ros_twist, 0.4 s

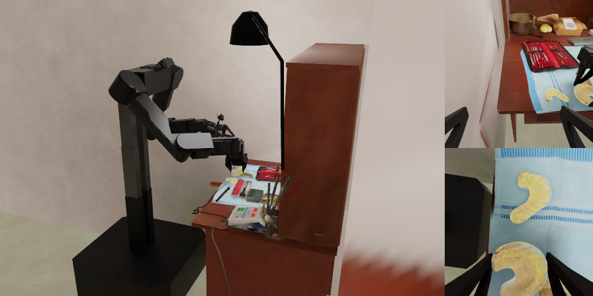R 434 72 21, -6 34 -94, 99 17 0, 59. L 333 241 124, 93 3 -35, 2 -100 -2, 99. Camera 1010 -1656 804, -33 88 -34, 93 35 0

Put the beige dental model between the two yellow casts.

right_twist: {linear: {x: 0.000, y: 0.002, z: 0.001}, angular: {x: 0.01, y: -0.01, z: 0.01}}
right_gripper: {position: 0.074}
left_twist: {linear: {x: 0.000, y: 0.000, z: 0.000}, angular: {x: 0.00, y: 0.00, z: 0.00}}
left_gripper: {position: 0.099}
